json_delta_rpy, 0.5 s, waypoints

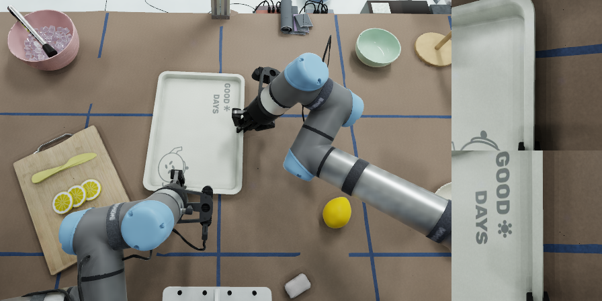R 543 -68 22, 0 39 -92, -5 -92 -39, 12. L 362 95 23, 39 -5 -92, -92 5 -39, 11. Camera 194 -16 794, 34 -1 -94, 0 -100 1

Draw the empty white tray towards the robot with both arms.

{"right": {"position": {"x": -1.3, "y": -1.5, "z": 1.2}, "rotation": {"roll": 0.0, "pitch": 0.1, "yaw": 1.1}, "grip": 0.00}, "left": {"position": {"x": -2.6, "y": -5.2, "z": -0.5}, "rotation": {"roll": 0.3, "pitch": -0.1, "yaw": 1.1}, "grip": 0.00}}
